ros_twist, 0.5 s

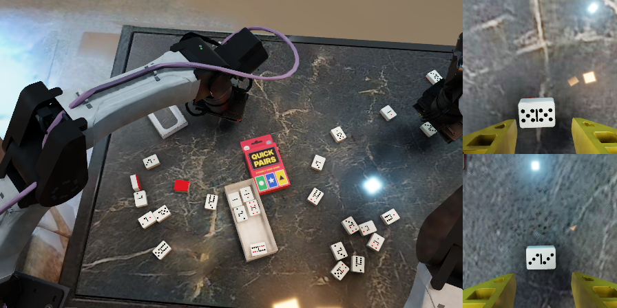R 539 -389 56, 26 -24 -94, -65 -76 1, 41. L 463 39 34, 30 0 -95, -1 -100 0, 40. Camera 96 -82 729, 36 10 -93, 28 -96 0

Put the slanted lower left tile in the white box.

right_twist: {linear: {x: 0.000, y: 0.000, z: 0.000}, angular: {x: 0.00, y: 0.00, z: 0.00}}
right_gripper: {position: 0.041}
left_twist: {linear: {x: -0.001, y: -0.001, z: -0.001}, angular: {x: 0.00, y: 0.00, z: 0.00}}
left_gripper: {position: 0.041}
